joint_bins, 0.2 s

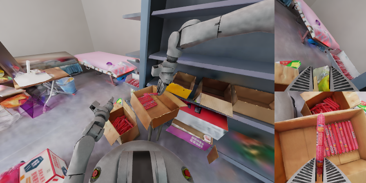R joints 78 -38 -128 -99 46 -34 62, 532 -136 618, 7 12 -99, 98 17 9, 15. L joints 73 0 -4 -127 -54 19 20, 587 246 506, 97 2 -24, 20 -65 73, 39. Base. Camera 38 24 987, 81 0 -58, 0 -100 0

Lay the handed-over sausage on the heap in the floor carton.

120 134 139 135 143 117 118 18 128 128 127 125 128 129 131 86 128 128 128
